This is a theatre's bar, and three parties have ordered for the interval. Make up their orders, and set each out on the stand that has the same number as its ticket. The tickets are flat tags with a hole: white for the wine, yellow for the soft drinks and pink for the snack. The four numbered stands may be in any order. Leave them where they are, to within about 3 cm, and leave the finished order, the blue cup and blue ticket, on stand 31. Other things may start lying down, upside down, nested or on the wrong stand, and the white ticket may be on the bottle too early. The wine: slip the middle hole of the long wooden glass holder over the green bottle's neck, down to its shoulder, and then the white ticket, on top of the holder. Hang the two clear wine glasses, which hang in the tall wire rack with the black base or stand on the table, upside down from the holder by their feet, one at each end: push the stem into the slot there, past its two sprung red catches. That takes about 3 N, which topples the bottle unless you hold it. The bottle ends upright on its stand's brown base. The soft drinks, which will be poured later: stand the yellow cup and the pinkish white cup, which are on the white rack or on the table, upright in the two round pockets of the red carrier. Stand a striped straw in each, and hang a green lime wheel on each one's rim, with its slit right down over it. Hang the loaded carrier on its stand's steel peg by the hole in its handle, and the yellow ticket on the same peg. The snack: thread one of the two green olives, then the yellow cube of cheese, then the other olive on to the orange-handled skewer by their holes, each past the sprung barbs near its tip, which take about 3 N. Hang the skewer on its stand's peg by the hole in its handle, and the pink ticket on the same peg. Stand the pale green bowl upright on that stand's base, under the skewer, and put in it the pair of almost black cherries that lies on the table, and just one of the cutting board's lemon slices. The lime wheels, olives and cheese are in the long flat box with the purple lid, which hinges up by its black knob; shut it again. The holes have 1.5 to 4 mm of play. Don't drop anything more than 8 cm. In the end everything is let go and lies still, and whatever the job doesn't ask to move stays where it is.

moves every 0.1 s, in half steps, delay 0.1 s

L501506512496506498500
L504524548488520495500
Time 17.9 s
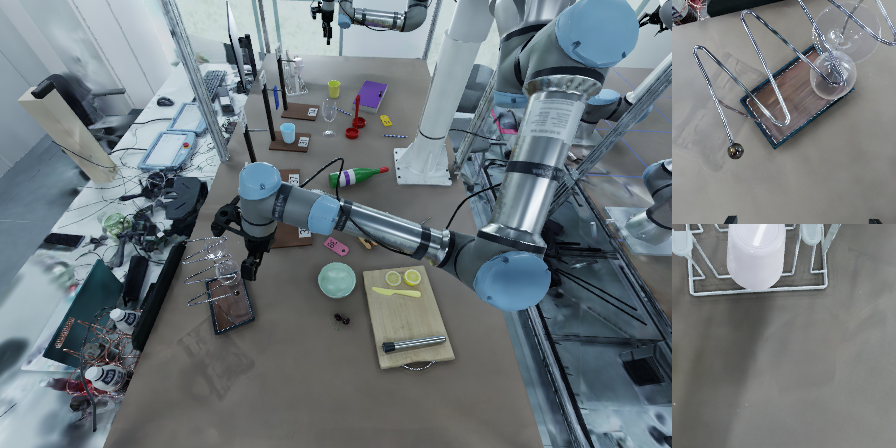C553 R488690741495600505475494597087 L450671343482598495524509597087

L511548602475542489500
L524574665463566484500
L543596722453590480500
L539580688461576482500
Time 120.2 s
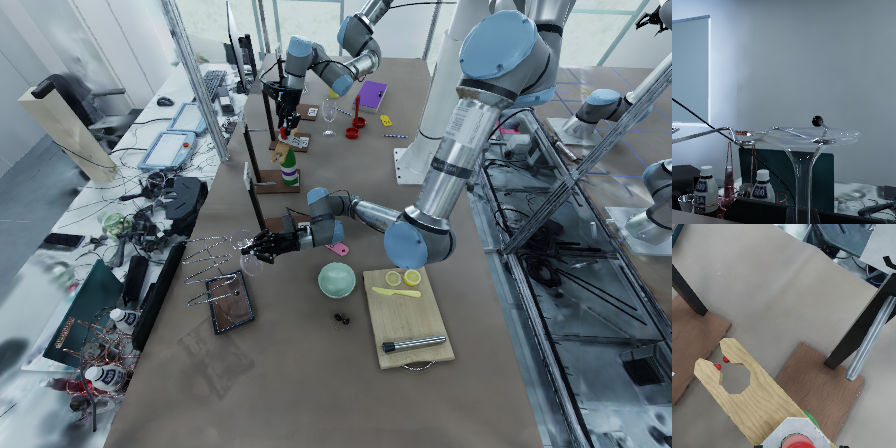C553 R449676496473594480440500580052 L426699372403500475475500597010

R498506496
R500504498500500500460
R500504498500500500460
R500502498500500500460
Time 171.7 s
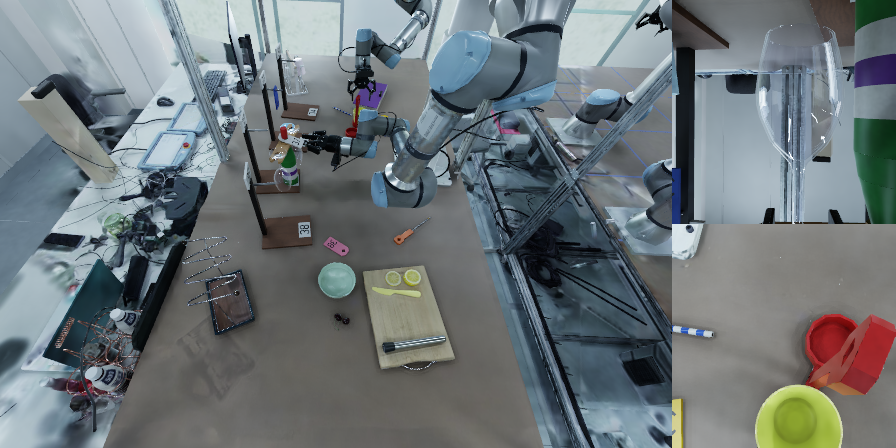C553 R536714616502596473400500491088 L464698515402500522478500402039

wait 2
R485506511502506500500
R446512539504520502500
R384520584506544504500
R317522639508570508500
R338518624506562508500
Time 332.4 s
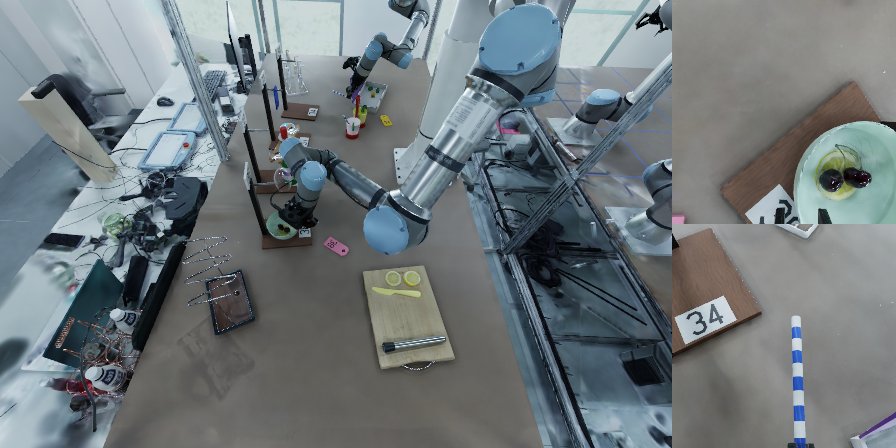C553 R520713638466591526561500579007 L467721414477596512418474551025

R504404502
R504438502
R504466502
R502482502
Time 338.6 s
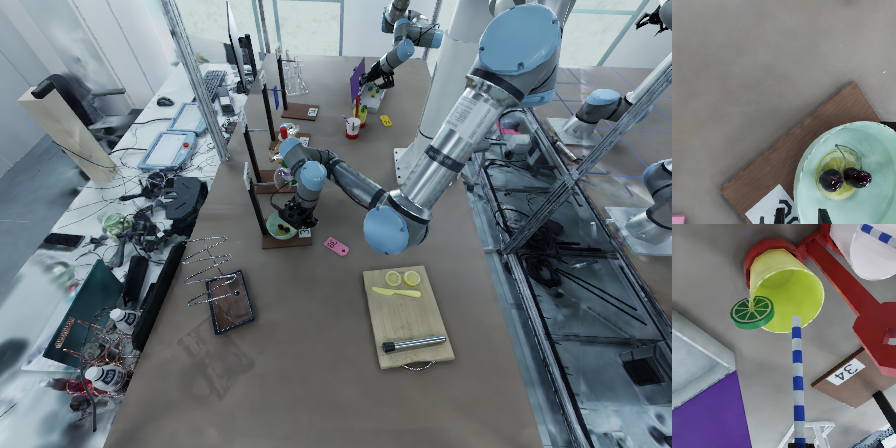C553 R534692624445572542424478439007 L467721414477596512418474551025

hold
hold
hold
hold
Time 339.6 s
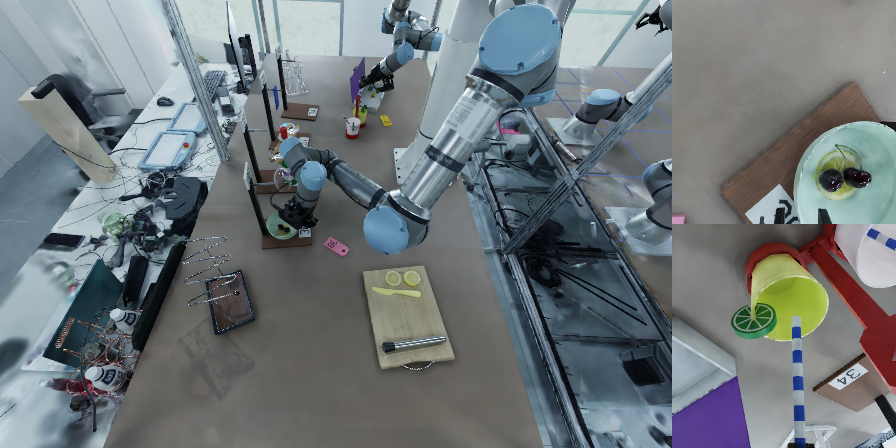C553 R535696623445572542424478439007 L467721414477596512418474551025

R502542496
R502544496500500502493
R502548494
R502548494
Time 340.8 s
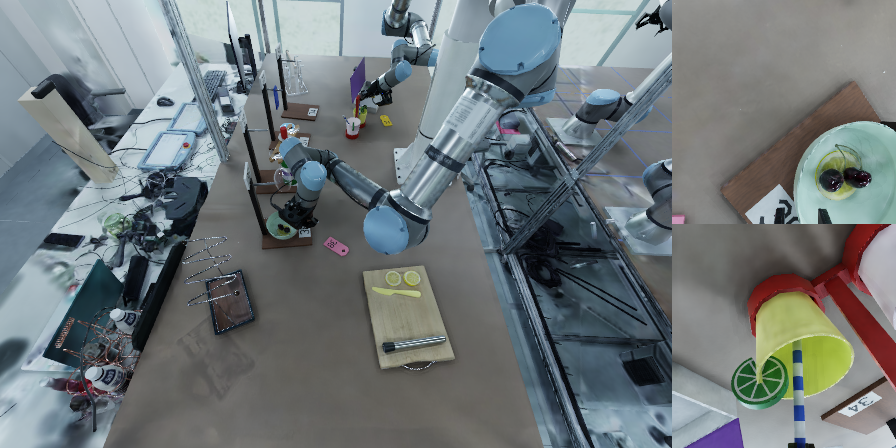C553 R535712621444571544424478439007 L467721414477596512418474551025

R500530496500500502521
R500518496500500502521
R500510498500500500521
R500504498500500500521
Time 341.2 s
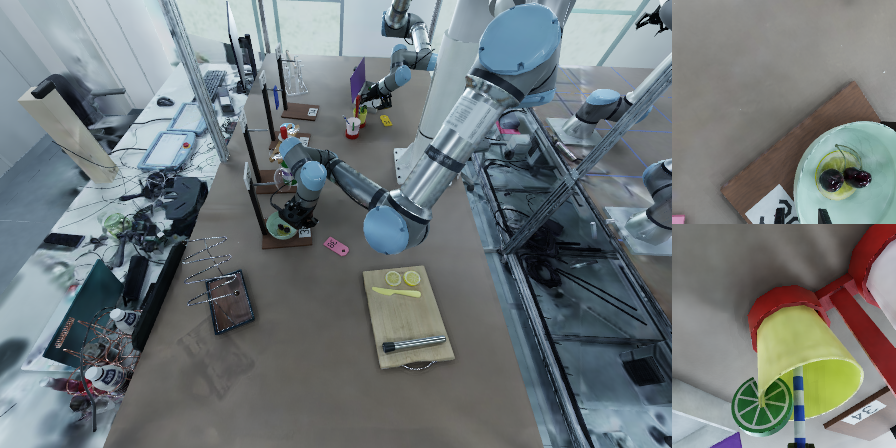C553 R535716621444570544424477439013 L467721414477596512418474551025

R500502498500500500508
hold
hold
hold
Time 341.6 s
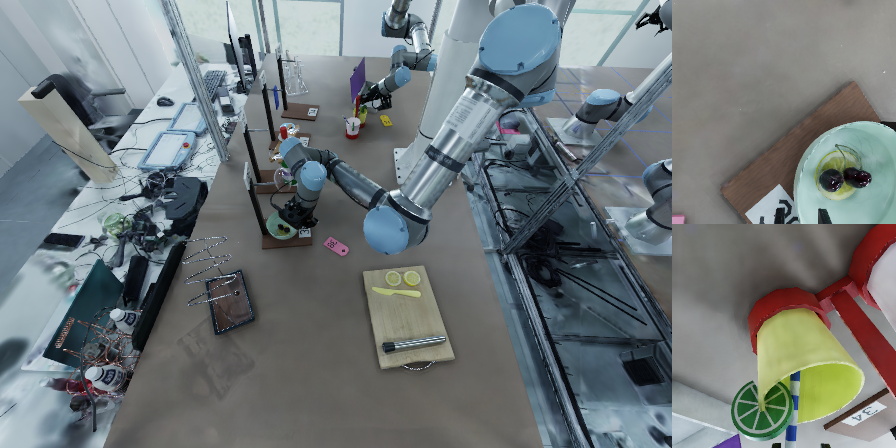C553 R535717620444570544424477439028 L467721414477596512418474551025

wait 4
R510486494
R521472485
R531442476
R537416470
R533408472
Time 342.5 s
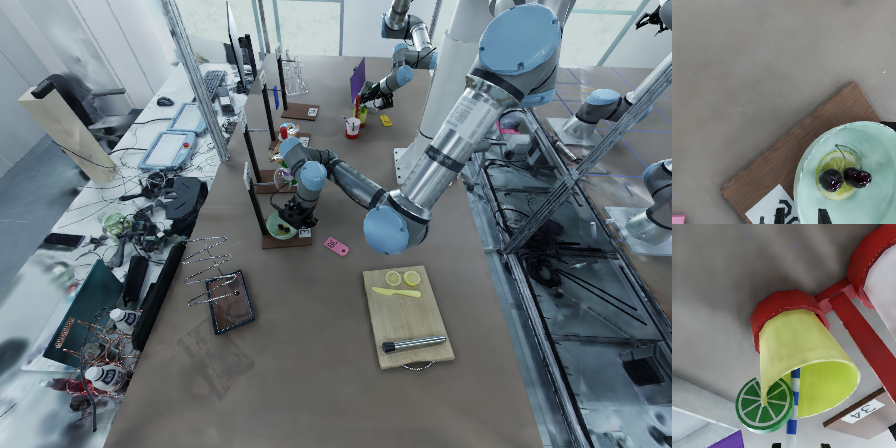C553 R537714619444570544424477439028 L467721414477596512418474551025

R529408477
R519432485
R511456489
R506474494
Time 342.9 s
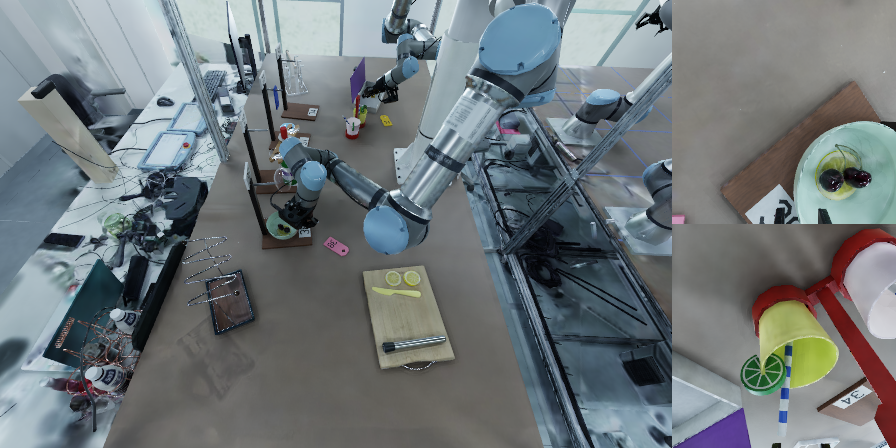C553 R541704616444570544424477439028 L467721414477596512418474551025

R504486498
R502492498
R502496500
hold
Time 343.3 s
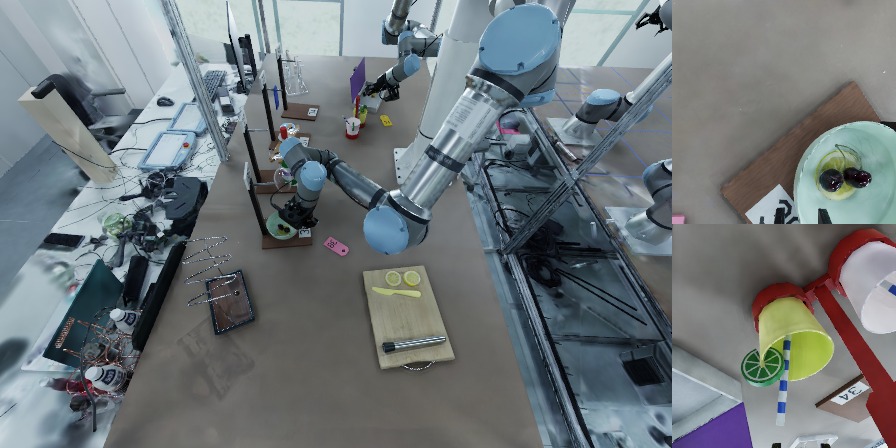C553 R542701615444570544424477439028 L467721414477596512418474551025

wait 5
R500502500498502502500
R502500498496506506500
R504500496493512510500
R506500494489518515500
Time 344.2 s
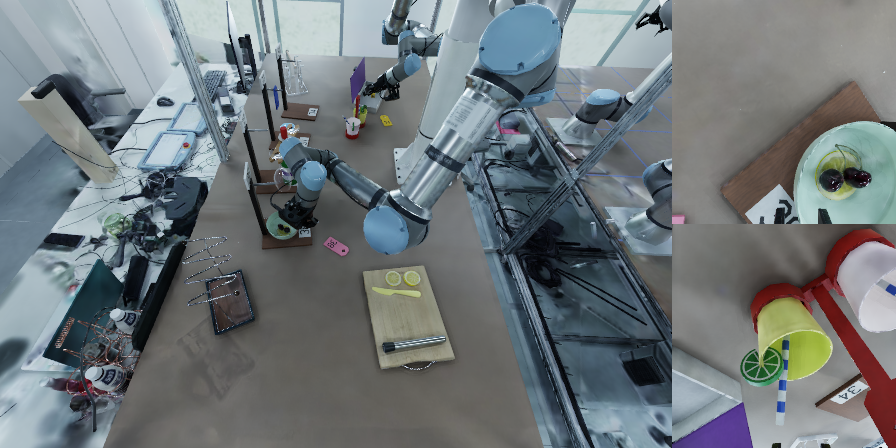C553 R542701615444570544423475441028 L467721414477596512418474551025

R507500490485524519500
R509498488481528523500
R511498485477532527500
R511496485473534529500
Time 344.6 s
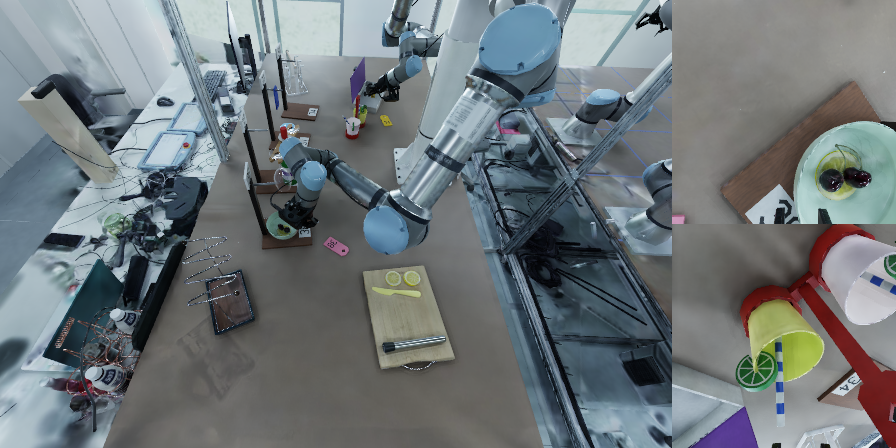C553 R543701614443569545420467449028 L467721414477596512418474551025

R513496483472536533500
R515494481470538536500
R515494479466540538500
R517492477464542540500
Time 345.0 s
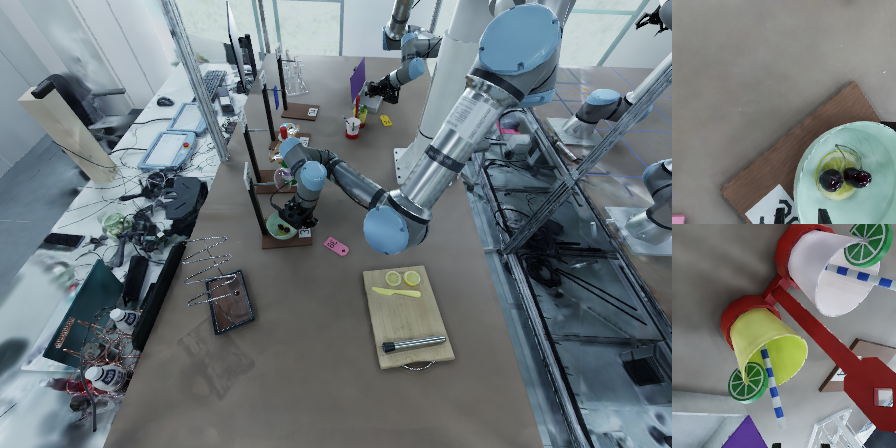C553 R544700613440566546420451466028 L467721414477596512418474551025

R517492477462542540500
R517492475462542542500
R517490475460540542500
R517490475460540542500
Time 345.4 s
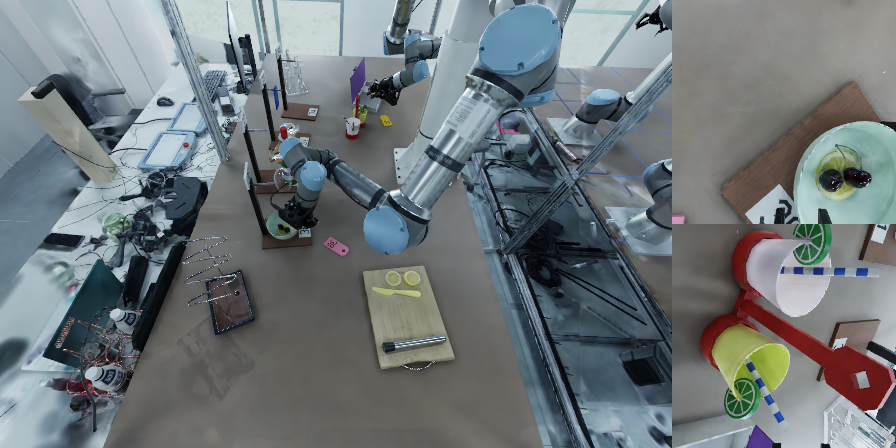C553 R546699610438563546426434489028 L467721414477596512418474551025

R517488473460538540500
R517488473460536538500
R515488475462532538500
R515490475464530536500
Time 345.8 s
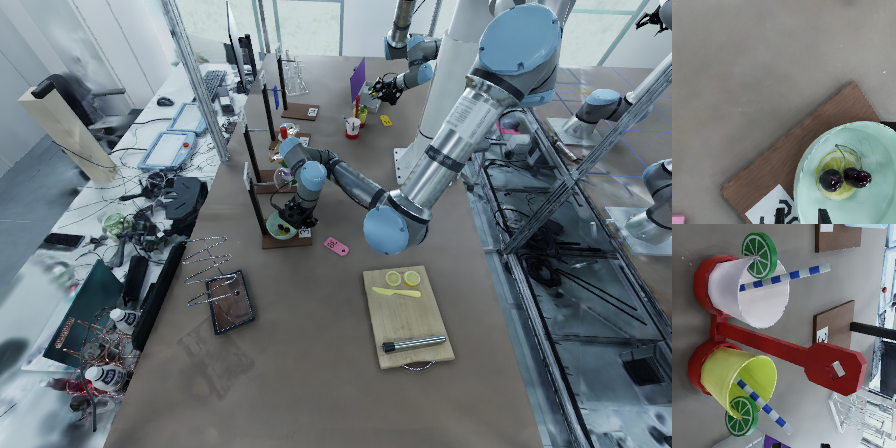C553 R548698607435560546438423513028 L467721414477596512418474551025

R513490477466528534500
R513490479467524530500
R511490481471522525500
R509492484475518521500
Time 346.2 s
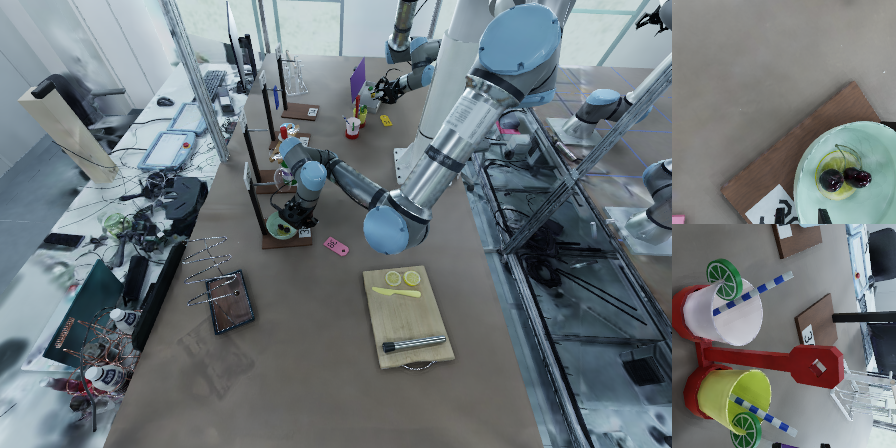C553 R550697604432557546452418531028 L467721414477596512418474551025

R507494486481514517500
R506496490487510513500
R504498494492506508500
R502498496496504504500
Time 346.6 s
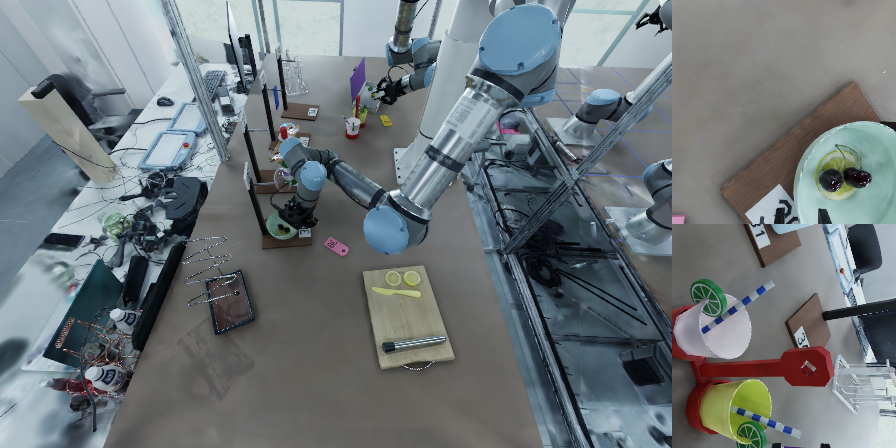C553 R551696603430556545461418542028 L467721414477596512418474551025

hold
hold
hold
hold
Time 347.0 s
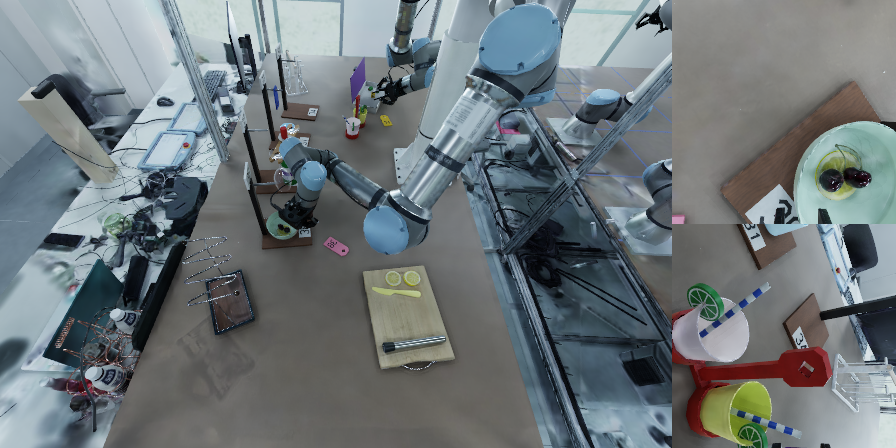C553 R551696602430555545463418543028 L467721414477596512418474551025

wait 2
R500500500498500500500
R498502500494502504500
R496504498488506509500
R492508494479512517500
R490510493471518523500
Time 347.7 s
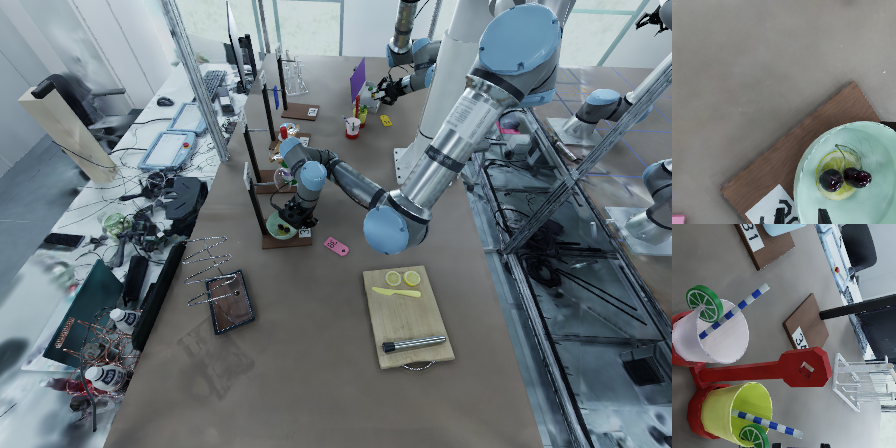C553 R551696602430555545464418545028 L467721414477596512418474551025

R488514491463522530500
R483516489458528534500
R481518489450530539500
R479520487444532543500
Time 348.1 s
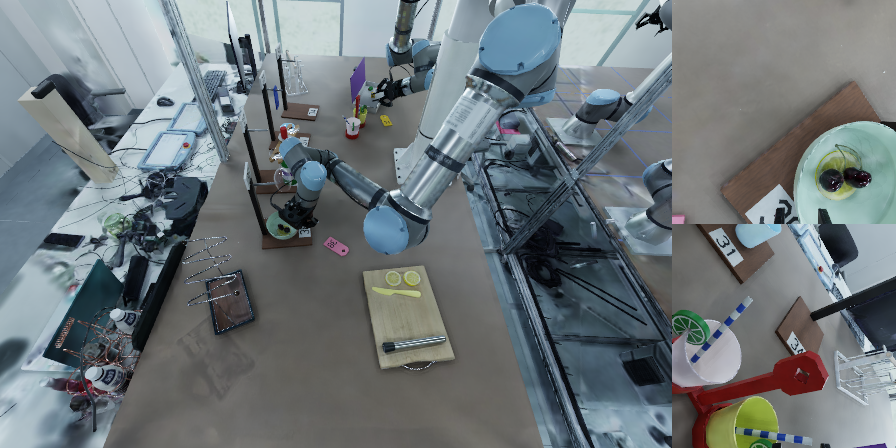C553 R549697601428554543478422559028 L467721414477596512418474551025

R479522487440534545500
R479524487436536547500
R479524487434536547500
R479524487432534547500
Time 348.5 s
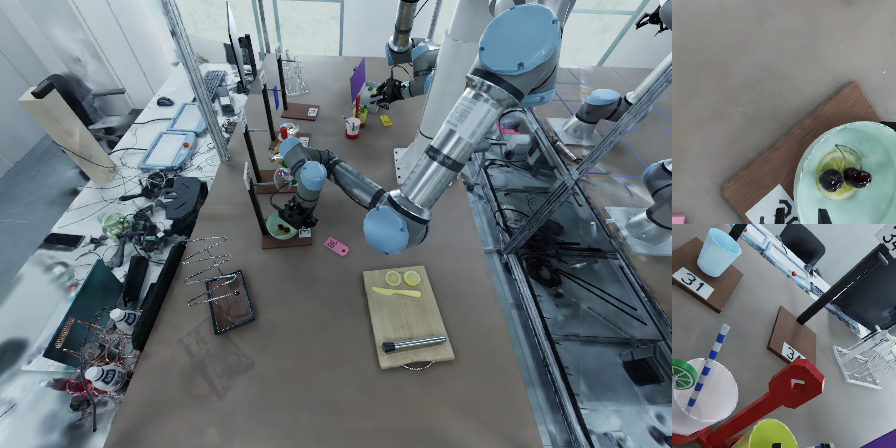C553 R547700599424550541501437578028 L467721414477596512418474551025

R479524487432534545500
R479522487434532543500
R479522487438528541500
R481520489442526537500
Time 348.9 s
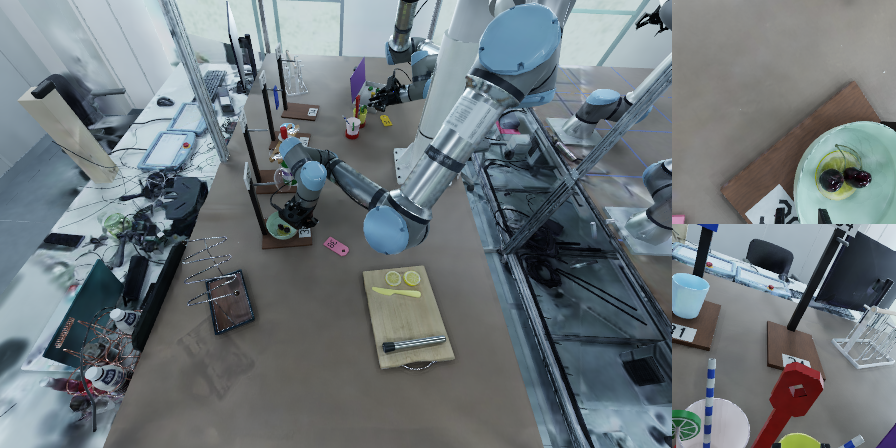C553 R544703598421547539523464590028 L467721414477596512418474551025

R484518491448522533500
R486516493453518528500
R490512494463516522500
R492510496473510517500
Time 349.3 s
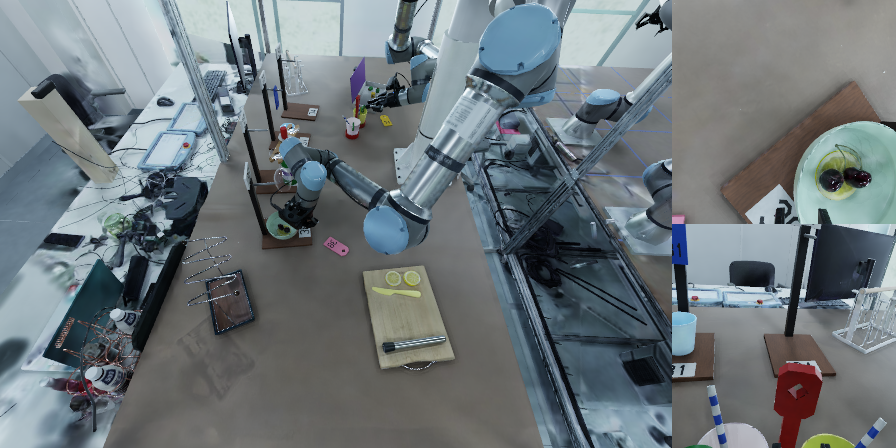C553 R542705596418544537535489593028 L467721414477596512418474551025

R494506498483508511500
R496504498490504506500
R498502500494502504500
hold
